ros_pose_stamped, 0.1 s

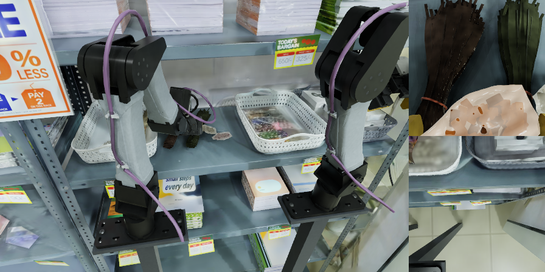R 106 -405 227, 47 -1 -88, -3 -100 -1, 93. L 362 90 53, 80 -20 -57, -21 -98 5, 70. Camera -348 139 521, 80 -13 -59, -16 -99 0
right_pose: {position: {x: 0.1059, y: -0.4045, z: 0.2272}, orientation: {x: 0.970, y: -0.014, z: 0.244, w: 0.000}}
right_gripper: {position: 0.0930}
left_pose: {position: {x: 0.3622, y: 0.0901, z: 0.0527}, orientation: {x: 0.881, y: -0.084, z: 0.459, w: 0.072}}
left_gripper: {position: 0.0705}

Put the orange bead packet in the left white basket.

right_pose: {position: {x: 0.1059, y: -0.4044, z: 0.2274}, orientation: {x: 0.970, y: -0.014, z: 0.244, w: 0.000}}
left_pose: {position: {x: 0.3603, y: 0.1047, z: 0.0938}, orientation: {x: 0.884, y: -0.080, z: 0.456, w: 0.059}}
left_gripper: {position: 0.0659}
